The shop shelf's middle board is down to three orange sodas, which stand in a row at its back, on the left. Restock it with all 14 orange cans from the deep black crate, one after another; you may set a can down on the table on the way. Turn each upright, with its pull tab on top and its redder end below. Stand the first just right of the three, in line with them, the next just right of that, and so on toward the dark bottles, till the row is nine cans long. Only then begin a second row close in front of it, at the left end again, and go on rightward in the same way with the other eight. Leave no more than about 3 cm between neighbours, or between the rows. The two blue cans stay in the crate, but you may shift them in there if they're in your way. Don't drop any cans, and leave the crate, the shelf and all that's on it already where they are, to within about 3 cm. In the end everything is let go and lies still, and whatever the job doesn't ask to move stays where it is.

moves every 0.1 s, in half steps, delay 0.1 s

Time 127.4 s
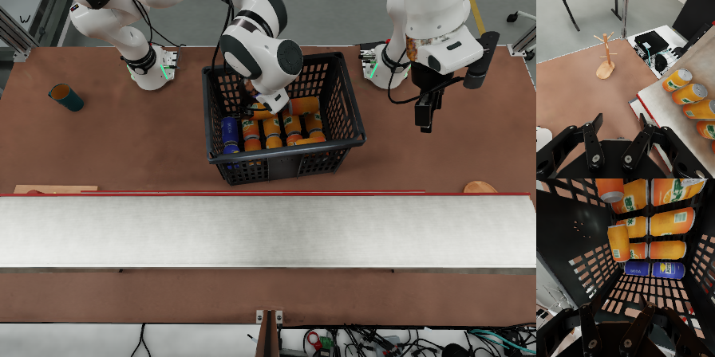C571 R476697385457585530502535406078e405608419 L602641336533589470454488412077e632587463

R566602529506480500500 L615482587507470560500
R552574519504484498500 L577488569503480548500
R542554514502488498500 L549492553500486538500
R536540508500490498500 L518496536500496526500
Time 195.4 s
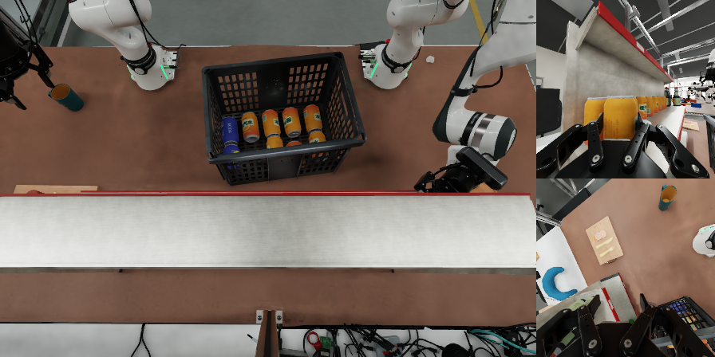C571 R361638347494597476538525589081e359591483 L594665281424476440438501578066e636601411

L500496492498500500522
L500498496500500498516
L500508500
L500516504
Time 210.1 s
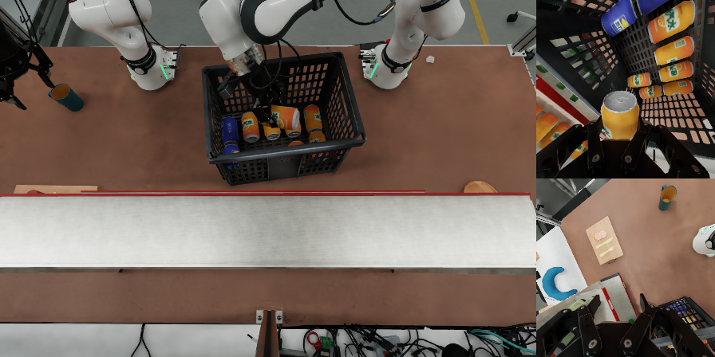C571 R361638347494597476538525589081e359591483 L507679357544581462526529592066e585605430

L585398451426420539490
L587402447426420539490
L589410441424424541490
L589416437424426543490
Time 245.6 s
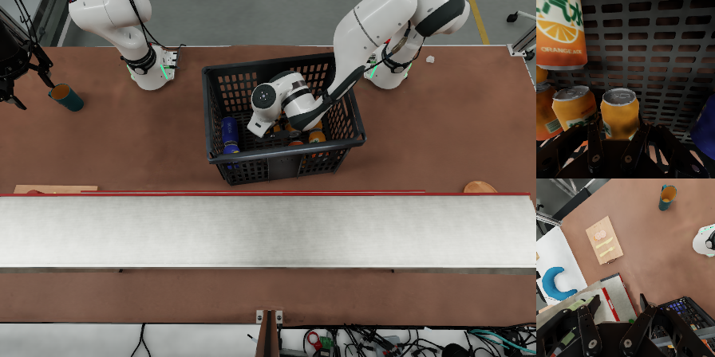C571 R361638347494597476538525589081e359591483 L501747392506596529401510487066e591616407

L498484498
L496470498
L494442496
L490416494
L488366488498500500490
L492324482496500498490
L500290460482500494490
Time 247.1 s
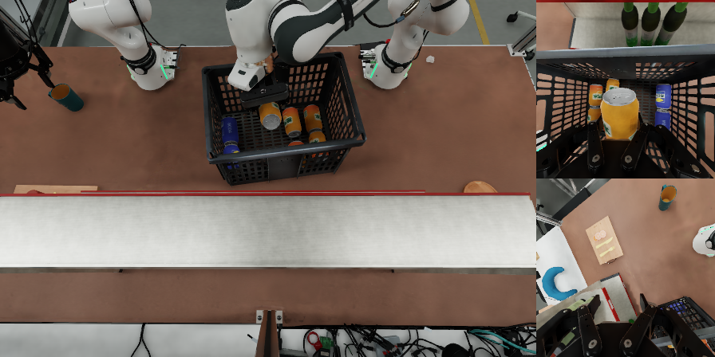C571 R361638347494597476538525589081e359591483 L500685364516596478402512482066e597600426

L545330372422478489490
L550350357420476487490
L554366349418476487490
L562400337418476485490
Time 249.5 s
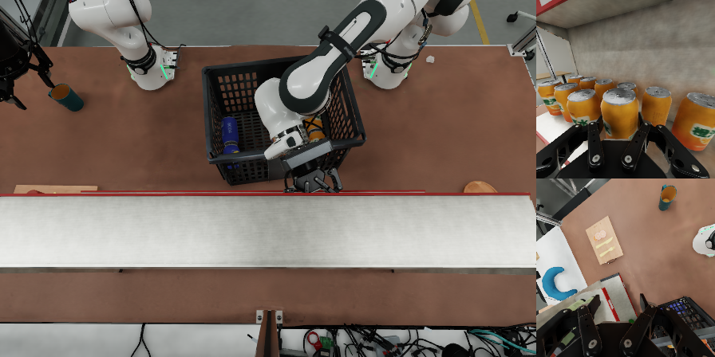C571 R361638347494597476538525589081e359591483 L534665279541526413409500458066e593610412

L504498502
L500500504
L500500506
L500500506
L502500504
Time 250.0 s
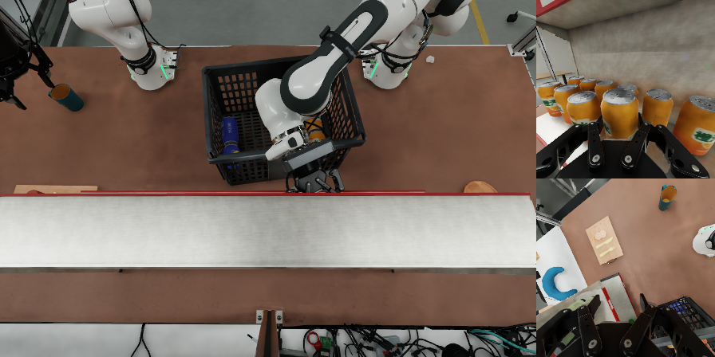C571 R361638347494597476538525589081e359591483 L535665279541526413410500457066e593610412

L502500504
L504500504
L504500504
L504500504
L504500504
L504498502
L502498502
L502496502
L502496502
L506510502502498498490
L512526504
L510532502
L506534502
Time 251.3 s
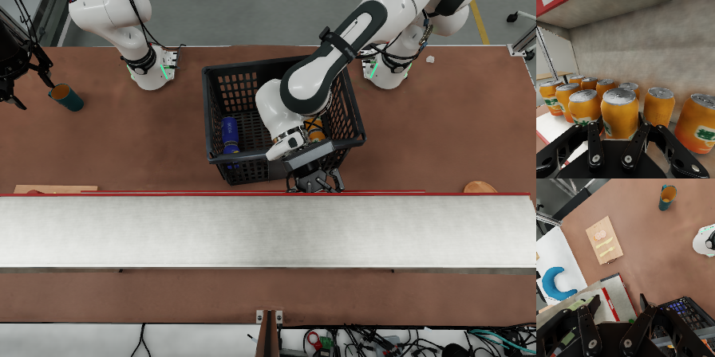C571 R361638347494597476538525589081e359591483 L536666280542526413410501457066e593610412

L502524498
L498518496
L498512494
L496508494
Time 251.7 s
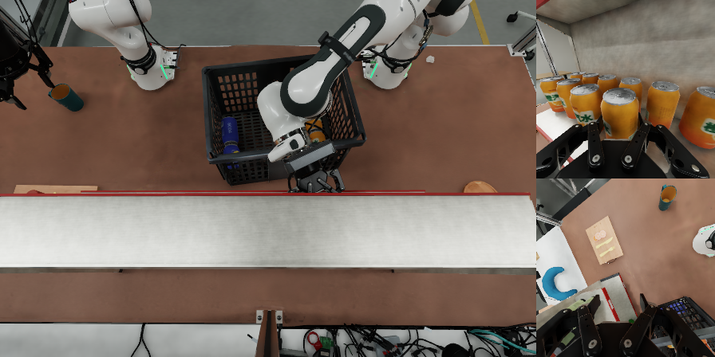C571 R361638347494597476538525589081e359591483 L537670280542526413410501457066e594610412

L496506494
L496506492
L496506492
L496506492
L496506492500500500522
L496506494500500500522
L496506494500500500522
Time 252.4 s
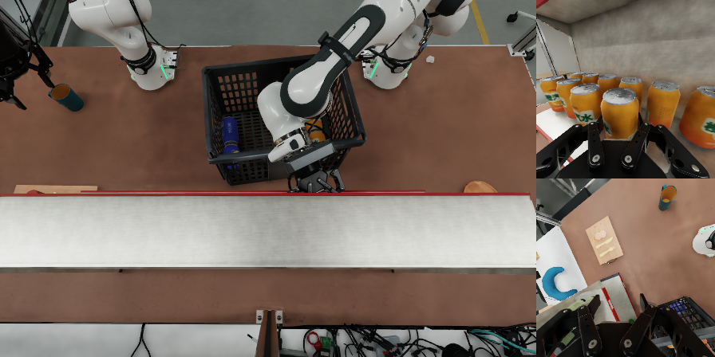C571 R361638347494597476538525589081e359591483 L537670280542526413410501457069e594610412

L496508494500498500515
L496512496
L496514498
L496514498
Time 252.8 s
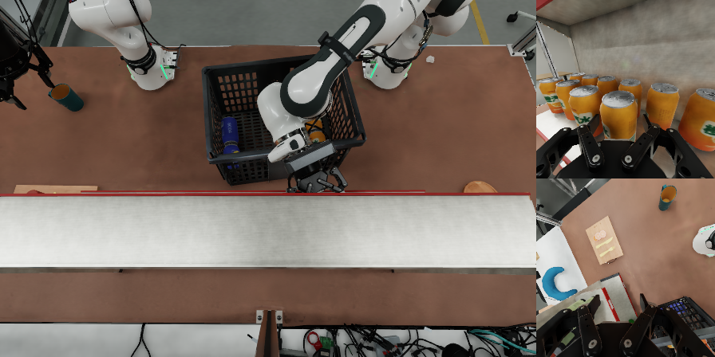C571 R361638347494597476538525589081e359591483 L537669280542526413410501457088e593611412

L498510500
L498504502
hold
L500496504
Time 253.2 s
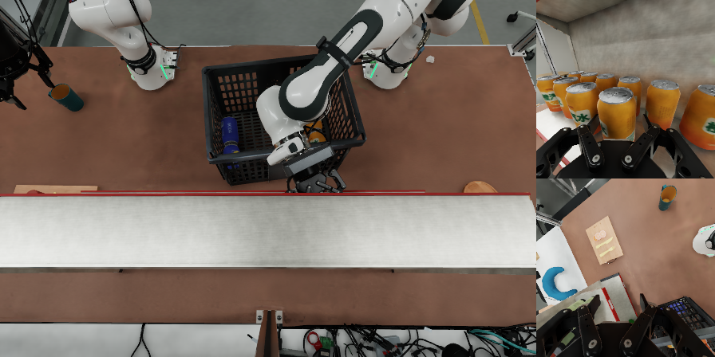C571 R361638347494597476538525589081e359591483 L536671279543526413410501456088e593612411

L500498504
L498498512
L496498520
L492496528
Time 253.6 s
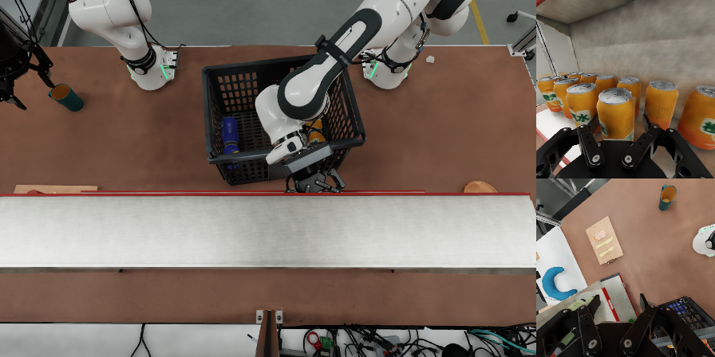C571 R361638347494597476538525589081e359591483 L536670279543525413410501456088e592612411

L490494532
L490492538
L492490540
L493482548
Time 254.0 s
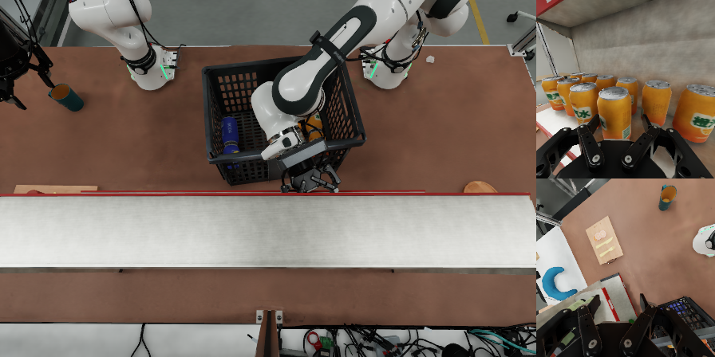C571 R361638347494597476538525589081e359591483 L532669283543524413410501456088e591612413

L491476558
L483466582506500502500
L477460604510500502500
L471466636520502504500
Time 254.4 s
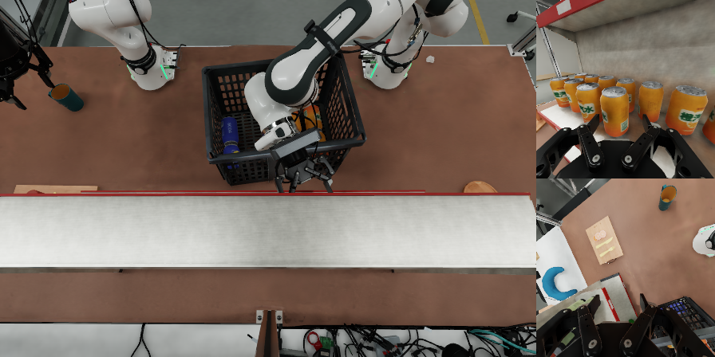C571 R361638347494597476538525589081e359591483 L529667289543525413410500455088e590610415

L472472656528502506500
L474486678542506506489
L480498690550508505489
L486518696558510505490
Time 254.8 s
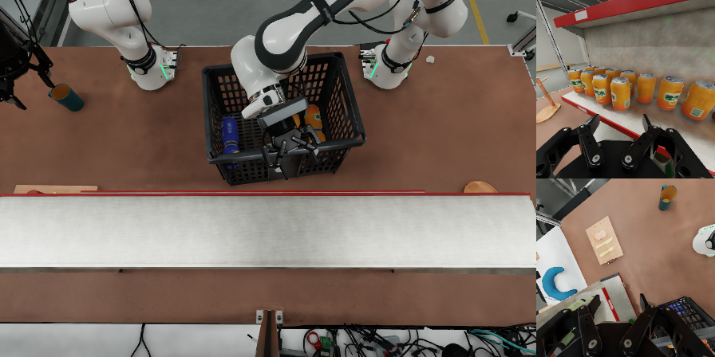C571 R361638347494597476538525589081e359591483 L520665310542539418411501455082e592605423

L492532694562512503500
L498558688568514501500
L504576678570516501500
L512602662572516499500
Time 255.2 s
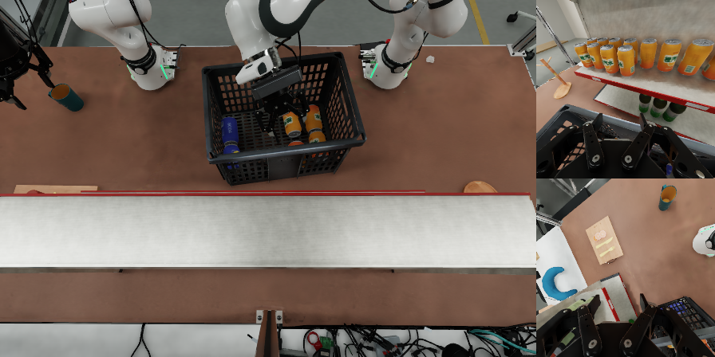C571 R361638347494597476538525589081e359591483 L515671340536566434409511461077e596598431

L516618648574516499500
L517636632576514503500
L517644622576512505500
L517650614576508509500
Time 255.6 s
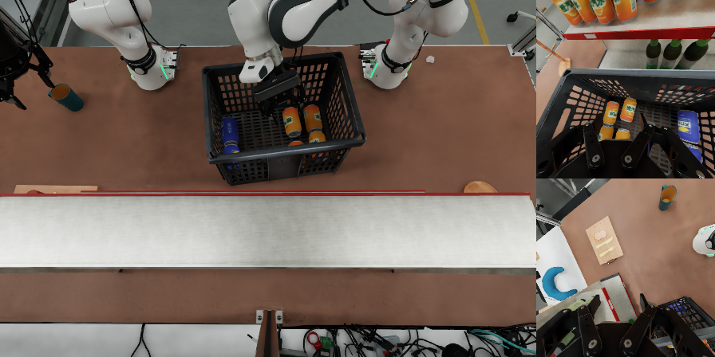C571 R361638347494597476538525589081e359591483 L515689363534587463407525472077e598597432

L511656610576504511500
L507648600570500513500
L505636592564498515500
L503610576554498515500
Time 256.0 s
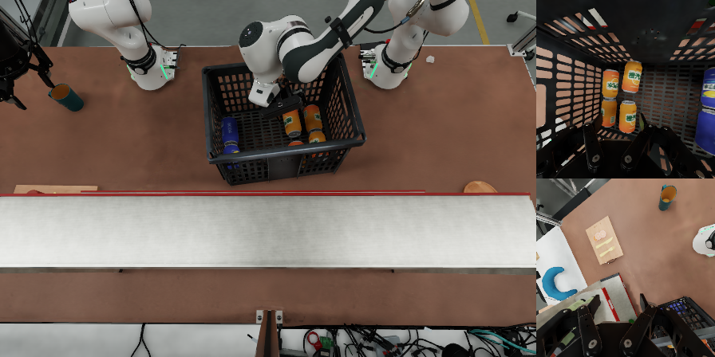C571 R361638347494597476538525589081e359591483 L518712380532595499407531482077e597600426

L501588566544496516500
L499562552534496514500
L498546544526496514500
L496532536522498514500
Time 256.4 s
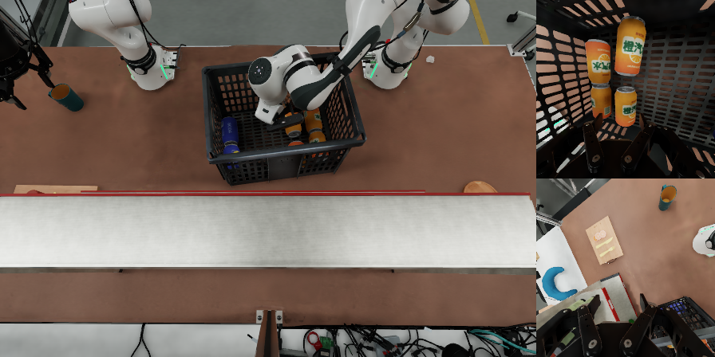C571 R361638347494597476538525589081e359591483 L519728390527594523406531485077e595605418

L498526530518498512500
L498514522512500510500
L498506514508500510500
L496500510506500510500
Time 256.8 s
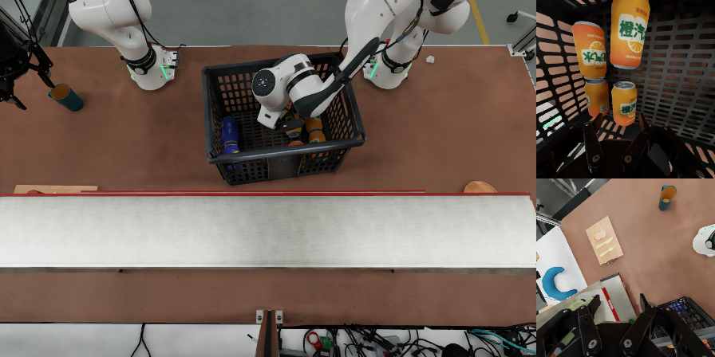C571 R361638347494597476538525589081e359591483 L519732393526592529406531486077e595607416

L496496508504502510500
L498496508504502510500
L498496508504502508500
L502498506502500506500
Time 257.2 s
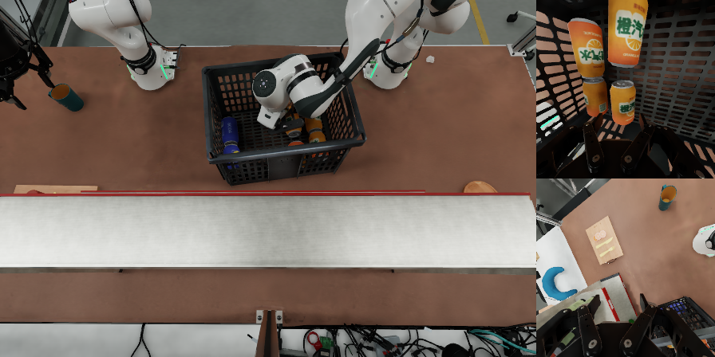C571 R361638347494597476538525589081e359591483 L518732393524592530405529486077e596607415

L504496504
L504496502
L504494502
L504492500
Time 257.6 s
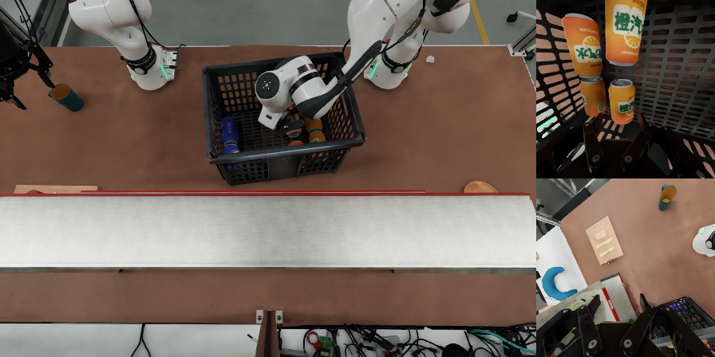C571 R361638347494597476538525589081e359591483 L518732394522592531405527486077e597606415

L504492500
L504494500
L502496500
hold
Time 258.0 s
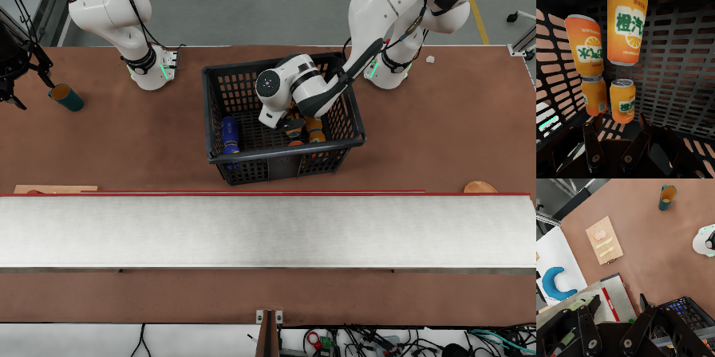C571 R361638347494597476538525589081e359591483 L518731394522593531405527486077e597606415

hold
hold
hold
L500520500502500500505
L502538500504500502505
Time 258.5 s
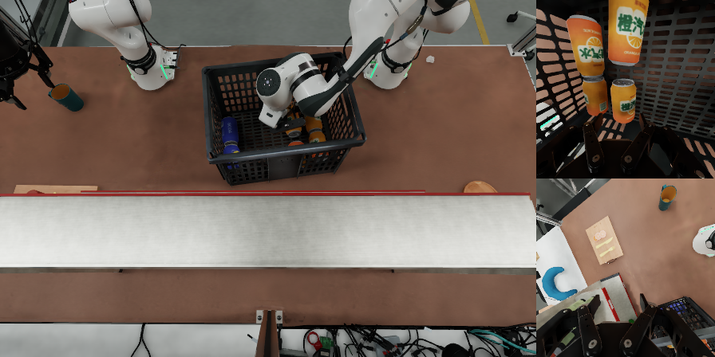C571 R361638347494597476538525589081e359591483 L519731394522593530405527486077e597605416

L504548500504498502505
L504554500
L502554500
L498552498
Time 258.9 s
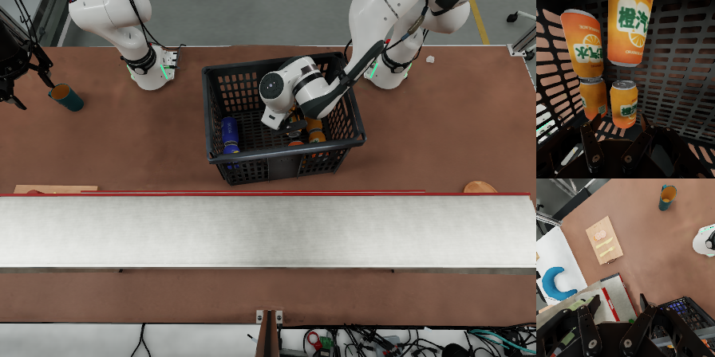C571 R361638347494597476538525589081e359591483 L520735394521593531405526486082e597606415

L498550498
L498548496
L500548496
L502548496
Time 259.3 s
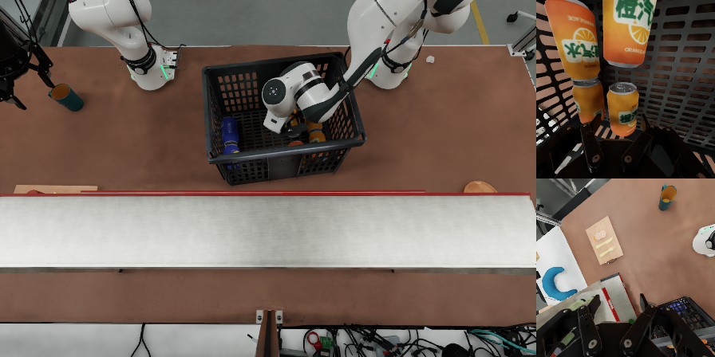C571 R361638347494597476538525589081e359591483 L521740395520593532405526485082e596608413

L502548494
L502548494
L500540492
L498532492
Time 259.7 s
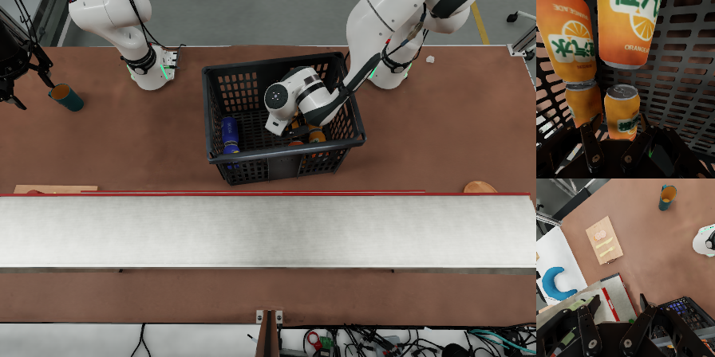C571 R361638347494597476538525589081e359591483 L522745396520592533405526484082e596609412

L498524490
L496520490
L496518490
L494512492
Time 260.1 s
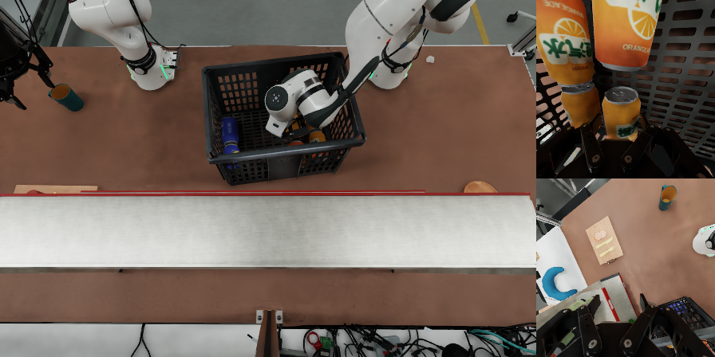C571 R361638347494597476538525589081e359591483 L523747395520592533405526485082e595610411

L494508494500502500460
L494502496500500500460
L496498498500500500460
L498498500500500500460
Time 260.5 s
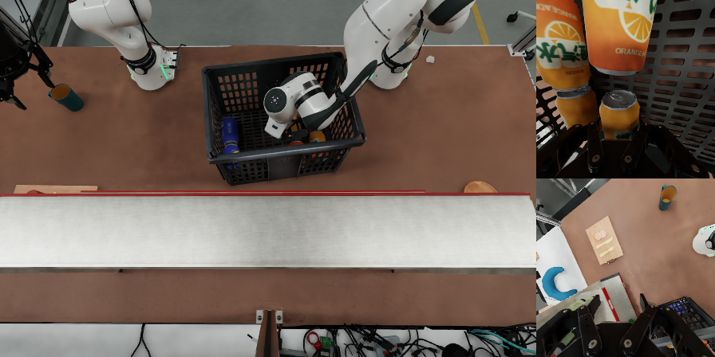C571 R361638347494597476538525589081e359591483 L522748394521592532404526486066e595611410

L498498500500500500460
L498498502500500498460
hold
hold
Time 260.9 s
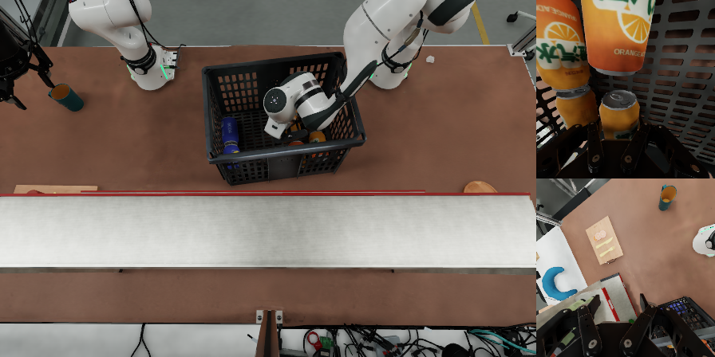C571 R361638347494597476538525589081e359591483 L522748394520592532404526487066e595612410

hold
L504498500
L504498500
L504498500
L504498500
L504498500
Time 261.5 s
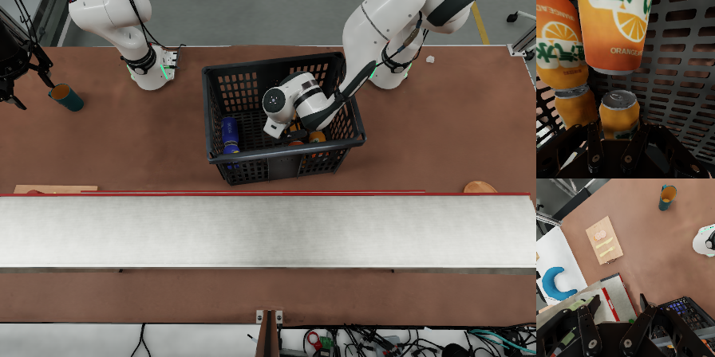C571 R361638347494597476538525589081e359591483 L521748394521592532404526487066e594612409

L504498500
L502498500
hold
hold
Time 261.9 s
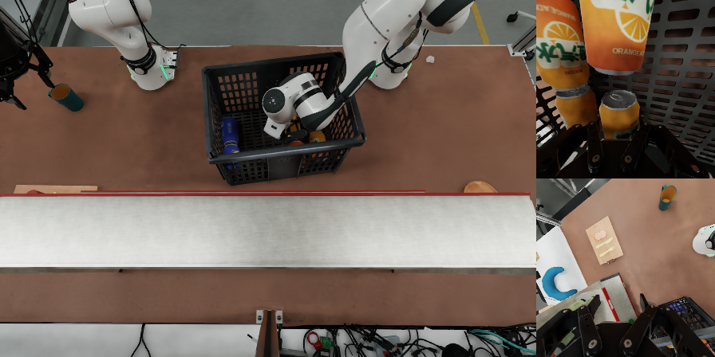C571 R361638347494597476538525589081e359591483 L522748394521592532405527486066e594612409

hold
L496482498
L492464496
L484436494
L478412496
L472370490496500502490
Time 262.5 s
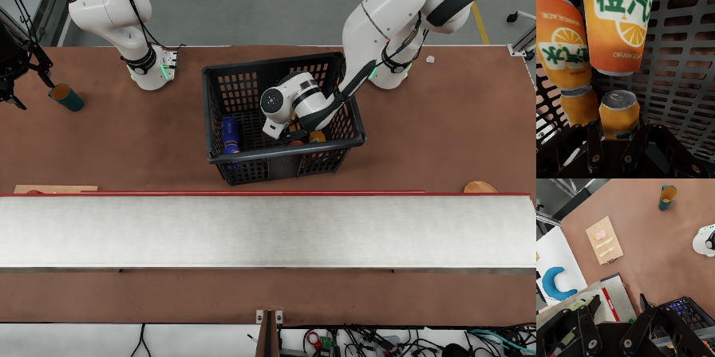C571 R361638347494597476538525589081e359591483 L521745393522592533405528487066e594611410

L468334486494500502490
L466308466482504502490
L463296448470506502490
L461300430458508500490
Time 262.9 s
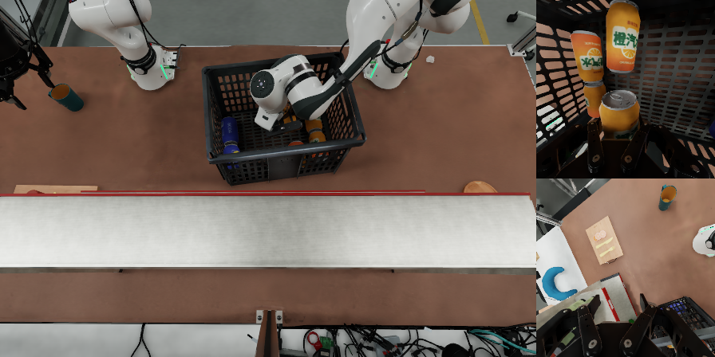C571 R361638347494597476538525589081e359591483 L515721387524594525405528487066e596606416

L463308418448508497490
L463318410442508495490
L461326404438506495490
L461334394434502497490
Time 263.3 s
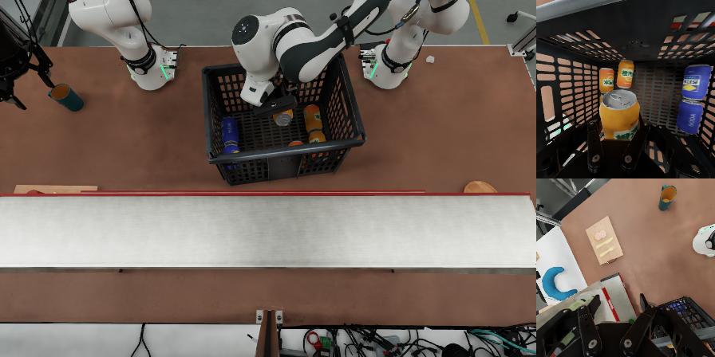C571 R361638347494597476538525589081e359591483 L510696375527596499405526483066e597601424

L461340386432500499490
L463348376430496499490
L465354368428494499490
L466370354424492499490
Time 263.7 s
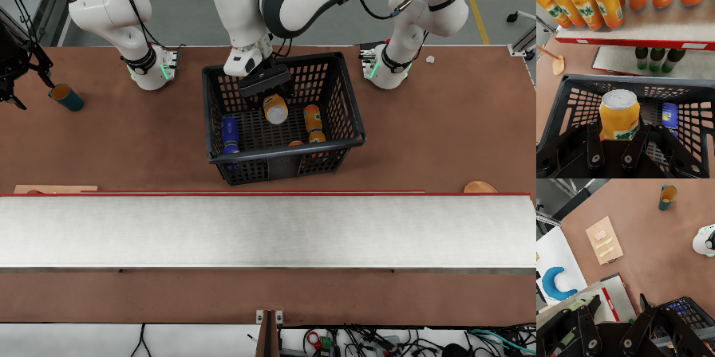C571 R361638347494597476538525589081e359591483 L505671356529588463406520473066e594601427

L464390342424490499490
L468430326424492495490
L472462314424494491490
L482498306430498487490
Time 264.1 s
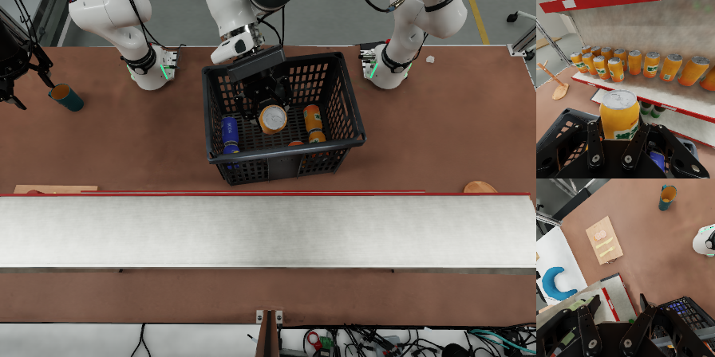C571 R361638347494597476538525589081e359591483 L503652332534563430408507461066e589604427

L488522302436502483490
L508540312452504485490
L526546322466506486490
L536544352484506492490
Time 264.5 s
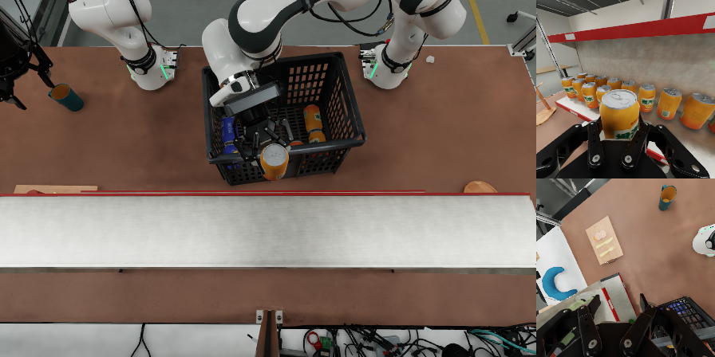C571 R361638347494597476538525589081e359591483 L505654304540533415409500457066e581614420

L543538378496508496490
L537530408502508498490
L531526426502508500490
L521526444502508498490
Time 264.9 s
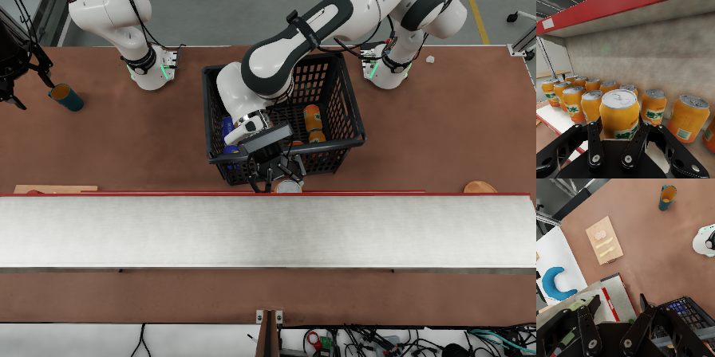C571 R361638347494597476538525589081e359591483 L513661286541528413410500457066e581620413

L513530452502508498490
L504526466502508498490
L496520476502508498490
L492512484502508498490
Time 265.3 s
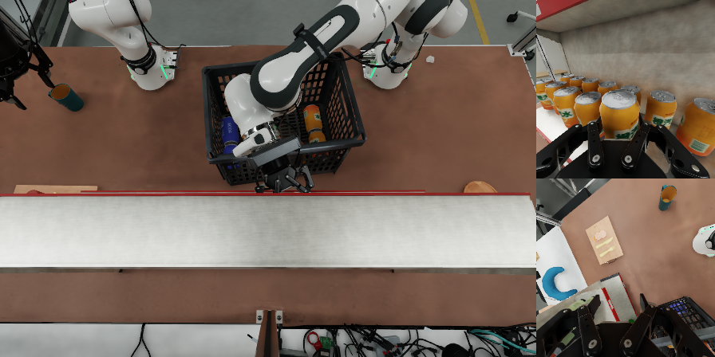C571 R361638347494597476538525589081e359591483 L517664280541528413410500457066e582621410

L490508486502508498490
L490506486502508498490
L490506488502508498490
L494506488502506498490
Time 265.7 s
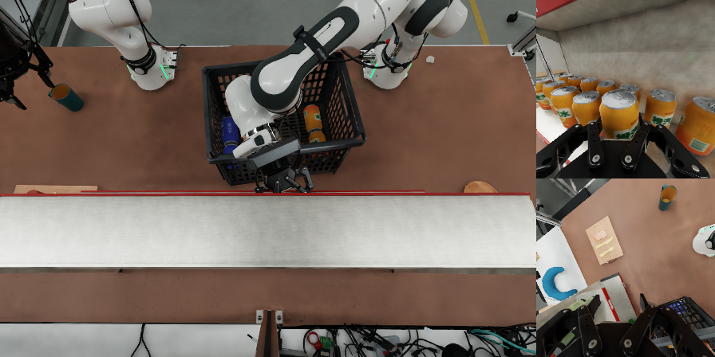C571 R361638347494597476538525589081e359591483 L516664280540528413409500458066e582621410

L498506490
L500504494
hold
hold
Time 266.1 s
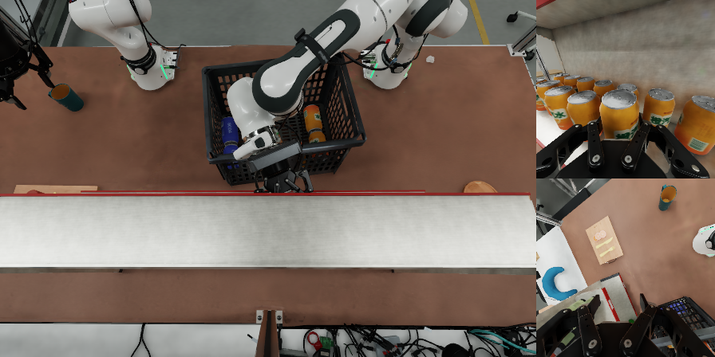C571 R361638347494597476538525589081e359591483 L516665278538528412408500460066e582622409

hold
hold
hold
hold
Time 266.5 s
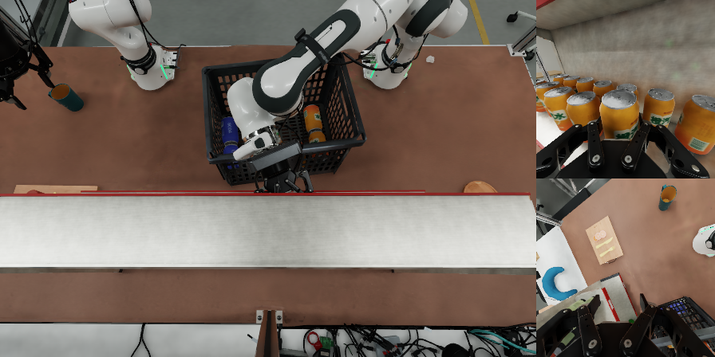C571 R361638347494597476538525589081e359591483 L516665278538528412408501460066e582622409

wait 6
L506514498
L510528498
L510532498
L510534498
L508524498
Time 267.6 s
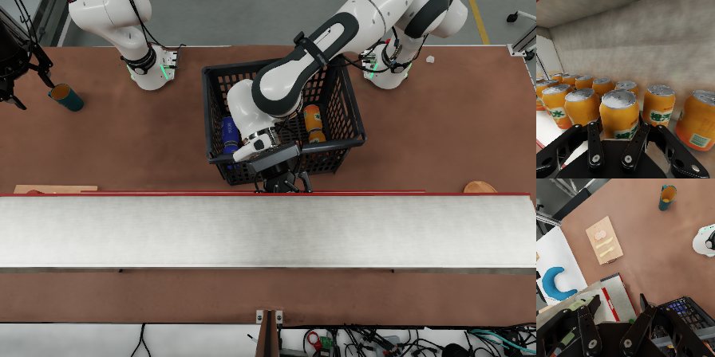C571 R361638347494597476538525589081e359591483 L515668278538529412408502460066e582622409

L508516498
L508508498
L508504500496500504490
L508504500496500504490
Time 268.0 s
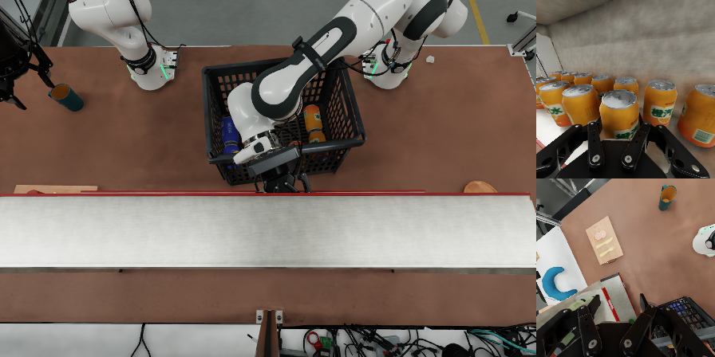C571 R361638347494597476538525589081e359591483 L515670278539529412408503460066e582623408

L508504500496500504490
L508504500496500504490
L508504500496500504490
L508504500496500504522
L506504500498500502522
L506504502500500502522
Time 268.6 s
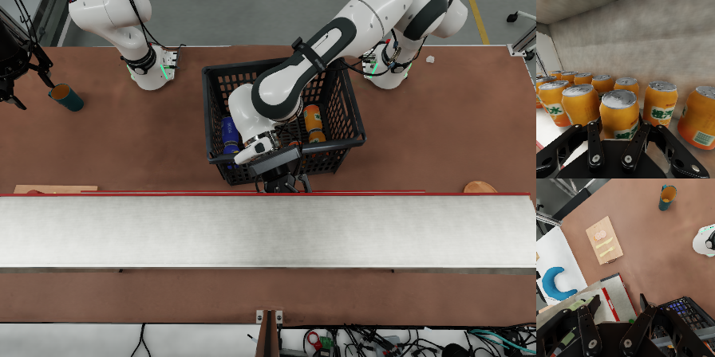C571 R361638347494597476538525589081e359591483 L516670278539528412408501460070e582623408

L504504504502500500515
L502506506
L502504508
L502502506
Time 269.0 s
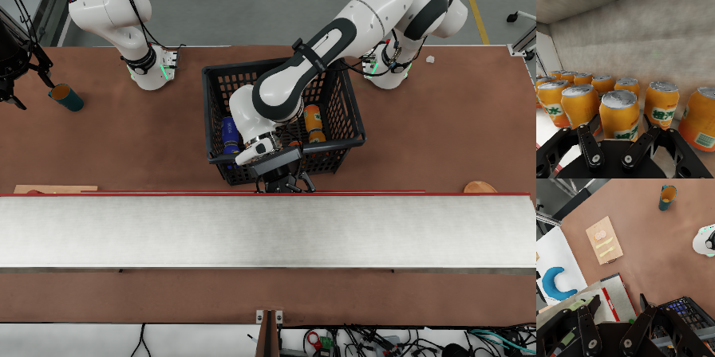C571 R361638347494597476538525589081e359591483 L516670277538527412408501460088e582623408

L502502506
hold
hold
hold
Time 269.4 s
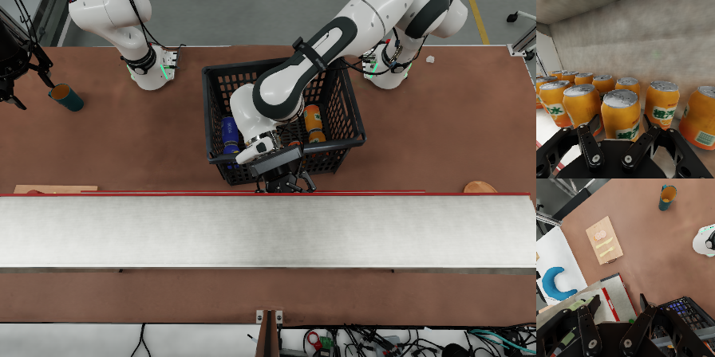C571 R361638347494597476538525589081e359591483 L516670278538527412408501460088e582622409

hold
L496500508
L492498518
L488496526
L486494532
L486490538
